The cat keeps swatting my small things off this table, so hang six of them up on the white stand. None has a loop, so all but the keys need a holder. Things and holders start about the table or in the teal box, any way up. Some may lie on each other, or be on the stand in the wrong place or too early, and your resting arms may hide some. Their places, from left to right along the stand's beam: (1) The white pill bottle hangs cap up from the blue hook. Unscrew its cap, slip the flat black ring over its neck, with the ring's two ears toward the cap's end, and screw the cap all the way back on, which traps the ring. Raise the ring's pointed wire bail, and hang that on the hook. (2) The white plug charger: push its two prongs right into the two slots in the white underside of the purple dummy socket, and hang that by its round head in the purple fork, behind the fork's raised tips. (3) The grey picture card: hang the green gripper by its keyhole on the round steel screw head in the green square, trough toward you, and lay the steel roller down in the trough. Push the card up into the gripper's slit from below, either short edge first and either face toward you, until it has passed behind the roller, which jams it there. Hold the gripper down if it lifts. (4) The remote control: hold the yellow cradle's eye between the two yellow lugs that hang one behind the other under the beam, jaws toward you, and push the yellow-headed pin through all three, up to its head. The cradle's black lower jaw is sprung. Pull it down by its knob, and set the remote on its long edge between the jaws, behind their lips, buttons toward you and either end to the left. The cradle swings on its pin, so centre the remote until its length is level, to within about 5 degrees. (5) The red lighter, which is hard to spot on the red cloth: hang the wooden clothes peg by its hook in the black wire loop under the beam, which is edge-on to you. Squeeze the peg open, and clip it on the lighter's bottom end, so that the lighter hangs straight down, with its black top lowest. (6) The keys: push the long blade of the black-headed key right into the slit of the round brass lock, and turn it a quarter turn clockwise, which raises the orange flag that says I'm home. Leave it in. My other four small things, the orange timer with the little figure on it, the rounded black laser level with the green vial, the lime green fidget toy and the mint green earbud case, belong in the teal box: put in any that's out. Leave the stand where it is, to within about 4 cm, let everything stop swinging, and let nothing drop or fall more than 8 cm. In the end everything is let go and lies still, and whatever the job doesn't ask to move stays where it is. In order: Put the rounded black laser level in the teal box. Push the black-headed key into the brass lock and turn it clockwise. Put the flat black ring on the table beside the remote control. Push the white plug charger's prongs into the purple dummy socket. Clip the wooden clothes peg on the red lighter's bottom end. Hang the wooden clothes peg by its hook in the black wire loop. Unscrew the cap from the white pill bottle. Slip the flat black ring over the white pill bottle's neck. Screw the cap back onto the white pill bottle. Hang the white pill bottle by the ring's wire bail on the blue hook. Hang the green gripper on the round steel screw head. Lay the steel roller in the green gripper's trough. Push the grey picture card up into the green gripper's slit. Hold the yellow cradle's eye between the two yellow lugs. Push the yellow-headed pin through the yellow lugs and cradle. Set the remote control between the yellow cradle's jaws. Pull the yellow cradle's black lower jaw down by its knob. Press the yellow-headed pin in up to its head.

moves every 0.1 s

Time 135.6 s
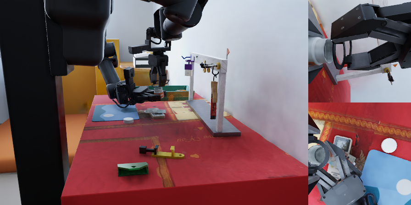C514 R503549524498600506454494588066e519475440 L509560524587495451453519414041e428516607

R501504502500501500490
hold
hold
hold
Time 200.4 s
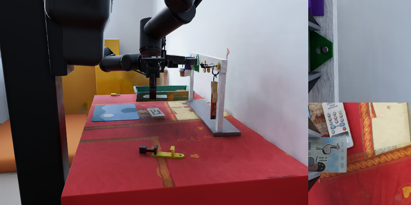C514 R498559508500600500498500400055e519468434 L547523542600499508508500400067e426523592

hold
hold
hold
L501499501500500499514
L500500500500500499512
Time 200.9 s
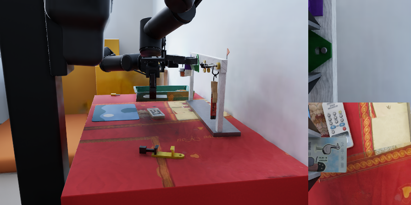C514 R498559508500600500498500400055e519468434 L547523542600499508508500400073e426523592

L500501500500500500509
hold
hold
hold
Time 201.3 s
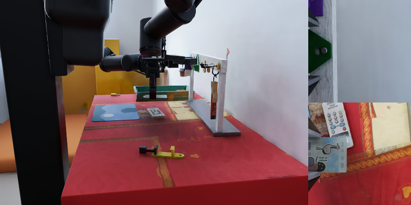C514 R498559508500600500498500400055e519468434 L547523542600499508508500400078e425523593

hold
R515501498502499495500 L491498499
R531502497504497490500 L482496499
R538502494504497488500 L478497498
R538501496504498486500 L473502502498500505500
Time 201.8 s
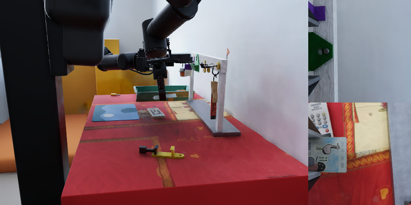C514 R510559508514599506503506400055e519466431 L541522542600500508508499400078e421521595

R538501498504498485500 L469506507496499509500
R527502499502499489500e496505494 L476505507497499507500
R525501501502500487500e497510497 L477509511496499510500
R526501506504499484500 L474514517494498514500
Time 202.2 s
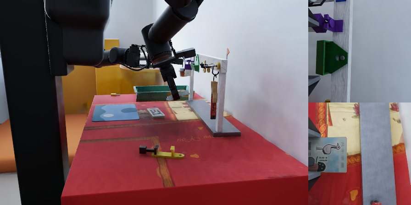C514 R523559509535593512507510401055e518467430 L530526546598515509510494401078e413518599

R516503503502499491500 L482509513496498509500
R513503503500500491500 L482509513496499509500
R519500508502501485500 L475514516494499514500
R511503506501500489500 L480510513496499510500e480488506
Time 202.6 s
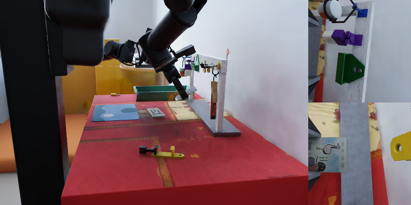C514 R531558512551585515509512401055e519470435 L522530551595531508513488401078e405512604

R508504506500501490500 L481509514496499509494e480487506
R514500510501501486500e499518516 L475514517494498513494
R508502509501500489500e498516513 L479510516496498510494
R507503508500501490500 L479510516497499510500
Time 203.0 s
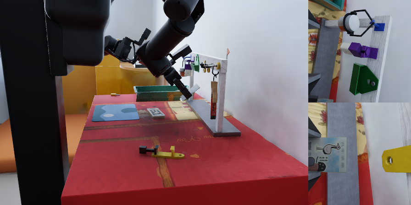C514 R536557516565574515510512401055e519475441 L513535556588546507516483403072e398506607

R509501512500501487500 L474514518495500512500
R507502511501501488500 L478511516496500510500
R505502510500501489500 L477511517496499510500
R505501511499501488500 L474513519495499511500
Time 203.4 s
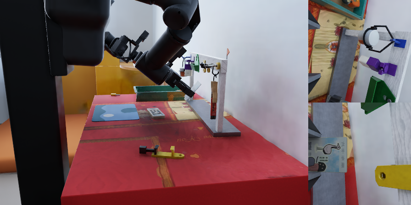C514 R540556521578560514510510401055e517482449 L503540563580560503520478405071e394496615

R505500513500501488500 L474513519496500511500
R504501512500501488500e484530502 L474513520497501511500
R503501513500502488500e467550478 L473513521496501510500
R503503509500504489500 L472514521496501510500
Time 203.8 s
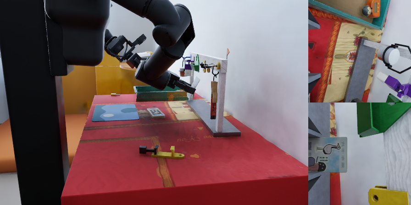C514 R542554528589543515513508401055e510494449 L493546570570572497523474406071e391482624

R501505501500504495500 L482509513498501507500
R500503505499503494500 L482509514499501506494
R503498511499502489500e473528503 L476511518497501507494
R500503511500503490500 L471515522497501509494
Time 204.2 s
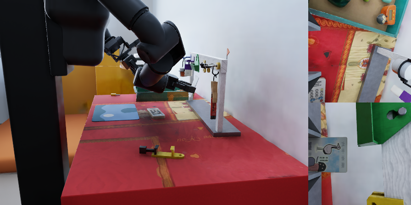C514 R543554531594531512511506401055e500505449 L484550576562578492523471407066e389469628

R500503507500502494500 L481510516499501506500
R500502508499502493500e481516507 L482510517500501505494
R501498511498502489500e477519512 L476512519498502506495
R498502513498502490500 L471514524498502508500
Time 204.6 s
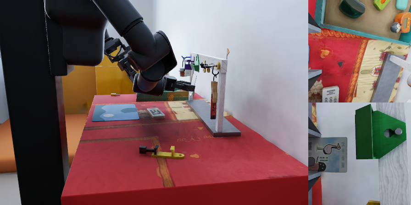C514 R543553536598517510510503401055e493512454 L476554582555582487523470407060e385460627

R499502507499502494500 L482509517500500505500
R499501508499502493500e481513511 L483508518501501503495
R500499512499501489500e474515517 L477511520499503504495
R497503513499503489500 L471514526500503505500
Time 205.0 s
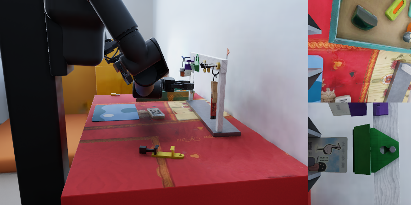C514 R543551541600503509509501400055e487516460 L467558589551585484521469407056e382453624

R499503506499502494500 L482508517501501503500
R499503502 L482508517502501502500
R500502498e484508495 L478510521501503502500
R500502498e481510495 L472513527501503503500
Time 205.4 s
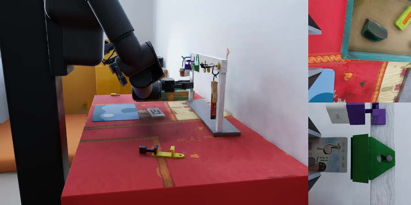C514 R543551544600498509509500400055e483518463 L461561595548586483519470407055e379449622

R499506494500503502500 L482508517501502502500
R500503497 L483507518503502500494
L479508522503505498494
R499502499e484507496 L471512526504505500494
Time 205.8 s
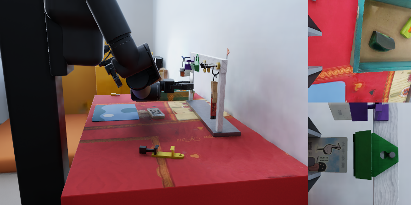C514 R543551543600499508508500400055e480519463 L452564604548586482513473404050e377446619

R499501499e480508496 L481508516503502501500
R498505496 L483506516504502498500e491500490
R499502498 L479507522505505495500
L473510527506505495500
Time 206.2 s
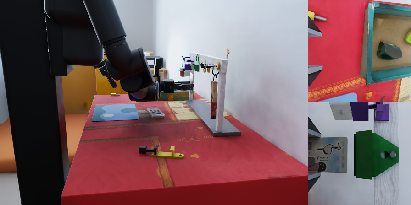C514 R543552542600500507507500400055e475521462 L444567612551585484505479402048e374445616

Re489504498 L484507517504503498500
Re487504498 L485506515505503497495
R499503497 L486504518507505494495
L481507519507503495500
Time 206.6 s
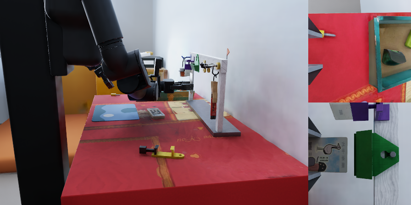C514 R543552542600500507507500400055e472522462 L438569619555582488498487401044e371447613

L487505513505502496500e492510489
L490504510504502496500
Re491503499 L493502510504502496500
Re490503499 L493503509504502497500
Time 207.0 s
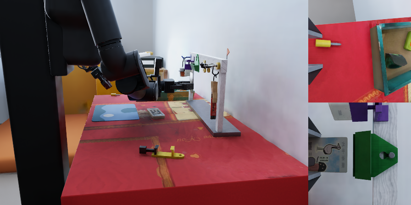C514 R543552542600499507507500400055e471522462 L434570624560580491494494400044e369450609

R499502499 L494502507503502497500
L494502506502501498500
L495502505502501498500
L496502504502501498500
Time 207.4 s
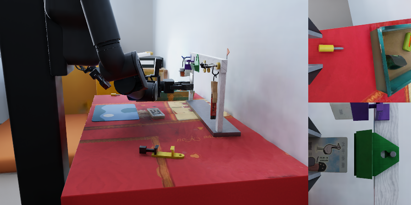C514 R543552542600500507507500400055e470523462 L432570626562578492491497400044e368452608

L495502505502501498500
L496501504502501498500
L497501502
Re495501499
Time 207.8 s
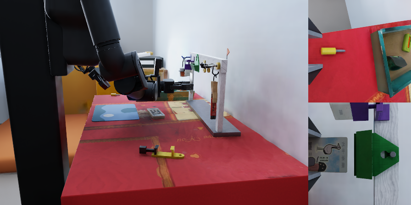C514 R543552542600500507507500400055e470523462 L431571627564576494490500400044e367454607

Re495501499
hold
hold
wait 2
R508496501500499499500
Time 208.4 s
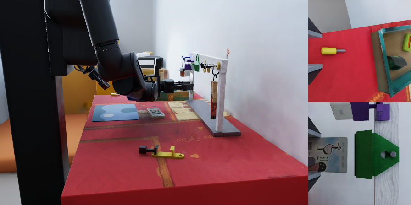C514 R543552543600500507507500400055e469523462 L431571627564576494490500400044e367454607

R517492502
R516489500
R509487499
R503489499
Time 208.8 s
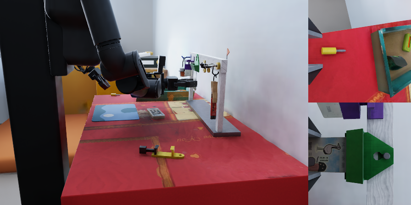C514 R547548543600499508508500400055e471523462 L431571627564576494490500400044e367454607

R503489499
R502489499
R502489499
R502489499
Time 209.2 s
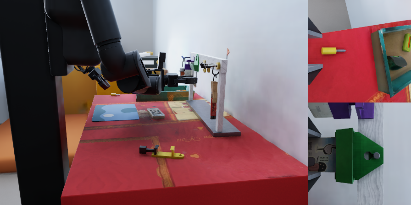C514 R547544543600500508508500400055e472522460 L431571627564576494490500400044e367454607

R502489499
R502489499e497501497
R502489499e496501498
R500495499
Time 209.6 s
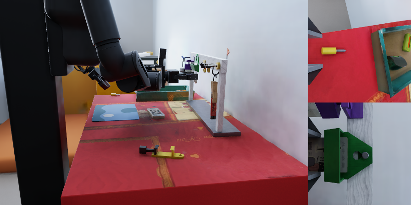C514 R548540543600499508508500400055e471523459 L431571627564576494490500400044e367454607

hold
hold
hold
R500501499
R500503499
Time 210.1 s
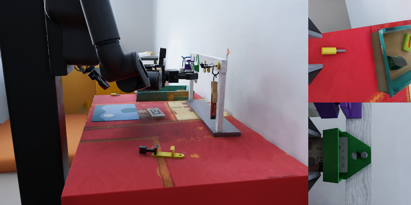C514 R548540543600499508508500400055e471523458 L431571627564576494490500400044e367454607

R500503499
R500502499
hold
hold
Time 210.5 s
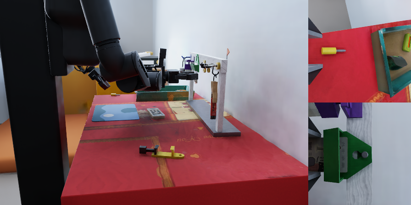C514 R548540543600499508508500400055e471523459 L431571627564576494490500400044e367454607

R500501500500500500517
R500501500500500500517
R500501500500500500513
hold
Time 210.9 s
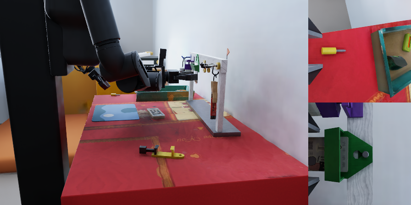C514 R548541543600499508508500400071e471523458 L431571627564576494490500400044e367454607

hold
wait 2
R486500499
R472501498
R467507491498501506500
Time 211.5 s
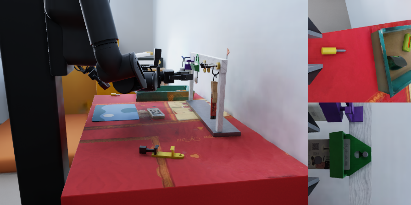C514 R541541542600500507507500400072e468523457 L431571627564576494490500400044e367454607

R469510483497502511500
R480506487499502508500e475504486
R483508484499502511500e472504486
R482513474498504517500
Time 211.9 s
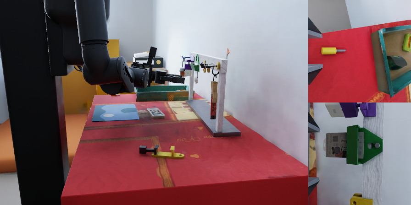C514 R532545535598517504504497400072e459525450 L431571627564576494490500400044e367454607

R488507480499503511500
R488506481499503510494
R484511475498504515494e472499487
R488507481499503511495e472500492
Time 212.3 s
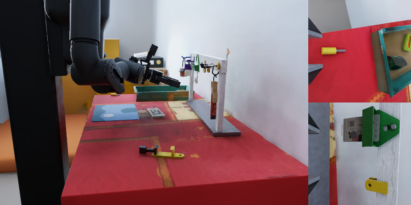C514 R527549527594534499501495400067e451524444 L431571627564576494490500400044e367454607

R487508478499504511500
R484510473499504514500
R488507478499503511500
R489507477499503511500e472496494
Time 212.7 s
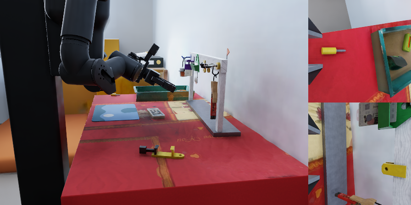C514 R521552518587549494497493400066e444523440 L431571627564576494490500400044e367454607

R486509472499504514500e466495494
R486509474500505512500
R488507474500504511494
R486509470500504513494
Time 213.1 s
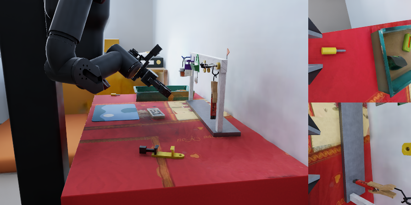C514 R515556507575565490493492401062e435521437 L431571627564576494490500400044e367454607

R489506473500504511494e474493498
R489506472500503511494e470493502
R486508468501505513495
R489507468500505511500
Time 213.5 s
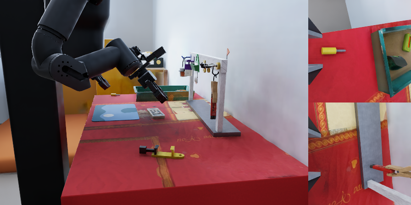C514 R510560496562577487490491401056e425518436 L431571627564576494490500400044e367454607

R490506468500504511500
R489506466501503512500e482492499
R490505465500504511500e482493502
R489506465501505511494
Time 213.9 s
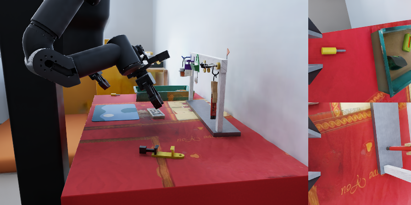C514 R505562483547587486487491401054e420516434 L431571627564576494490500400044e367454607

R491506464502504511494
R492505461501503511495
R496503474500502506500
R497503474500502506500
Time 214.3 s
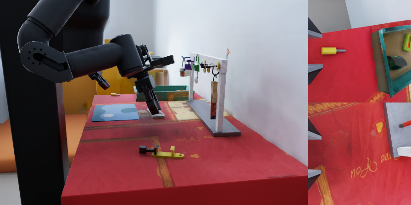C514 R501564472534593487485492401049e419513430 L431571627564576494490500400044e367454607

R492505470502502510500
R493505460501503510500
R496504474500502506500
R496503474500502506495
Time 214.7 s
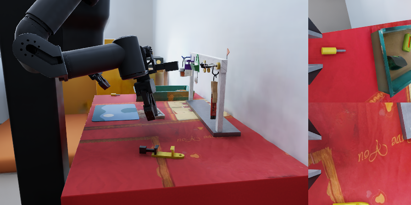C514 R498566461522597490483493402048e420510423 L431571627564576494490500400044e367454607

R493504470503501509495e511482464
R494505460502502510500e514474454
R496503472500501506500
R497502474500500505500
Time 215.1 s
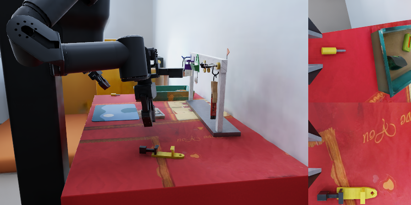C514 R496568449511599493483495402044e424503410 L431571627564576494490500400044e367454607

R494503470503500508500e513471465
R495503462502501508500e517464460
R496502472500500506500
R496502479501500505494
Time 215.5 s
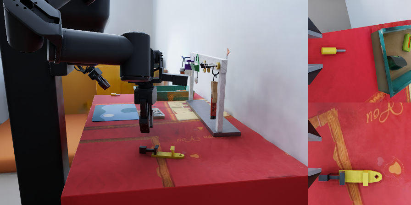C514 R494569439502600496482497402044e428494400 L431571627564576494490500400044e367454607

R497501481502500505494e511479482
R498501480501501504495e512477481
R498501483500500503500
R497501487501500503500
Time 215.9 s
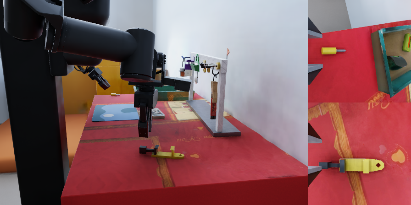C514 R493569432495600500482499402038e432486394 L431571627564576494490500400044e367454607

R499500490
R500500492500500502500e507489493
R499500493e508489492
R498501493500499502500
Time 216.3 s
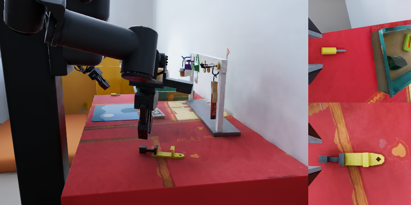C514 R492569429493600500482499402038e434483391 L431571627564576494490500400044e367454607

R498501493501500502500
R500500494
R500500496
hold
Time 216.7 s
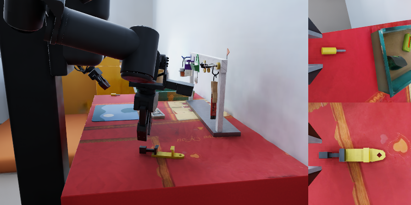C514 R492570427492600501482500402038e434482391 L431571627564576494490500400044e367455607

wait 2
R500509500 L507508500
R499517500 L512514499
R499515502 L513512498
R500512502 L510510499
